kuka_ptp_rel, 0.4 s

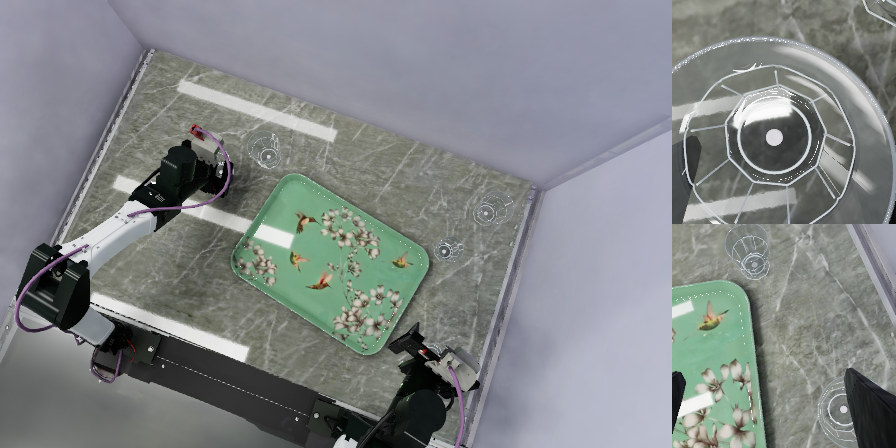R joints -12 49 61 -38 5 6, 269 -369 286, 86 -26 -44, -31 -95 -6, 86. L joints -10 109 66 0 -1 -2, 477 232 55, 73 -9 -68, -13 -99 0, 79. Camera 281 -163 1121, 16 6 -99, 35 -94 0

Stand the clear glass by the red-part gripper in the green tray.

L: PTP_REL {A1 -0.80, A2 -0.23, A3 0.92, A4 -0.95, A5 -0.61, A6 0.00}
L: GRIP(37.7)
